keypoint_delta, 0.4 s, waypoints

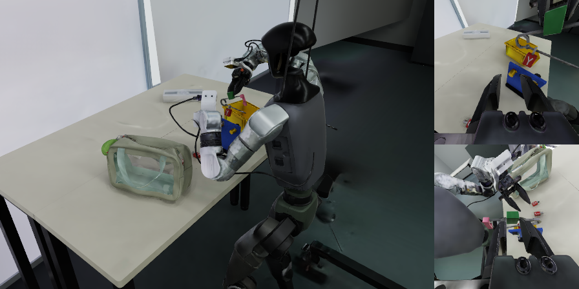R 56 533 1228, -41 45 -79, -69 42 60, 20. L -6 597 1177, 18 41 89, 98 -6 -17, 30. Camera 760, 0 52 86, 100 0 0

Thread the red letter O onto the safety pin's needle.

R500500500491505507508495493 L528512500437522509429525473
